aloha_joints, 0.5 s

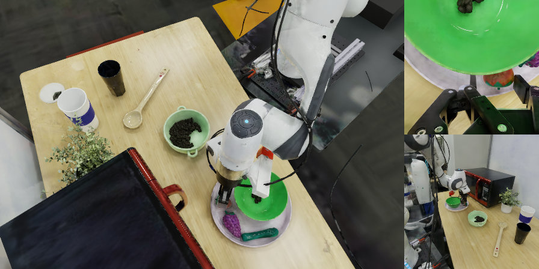R joints 28 24 -9 -124 11 160 66, 584 196 44, 19 8 -98, 82 54 20, 55. Camera 795 338 940, -30 -34 -89, -74 68 -1
[0.493, 0.414, -0.160, -2.171, 0.184, 2.799, 1.152, 0.62]

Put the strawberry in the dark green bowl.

[0.437, 0.493, -0.104, -2.106, 0.237, 2.814, 1.093, 0.62]
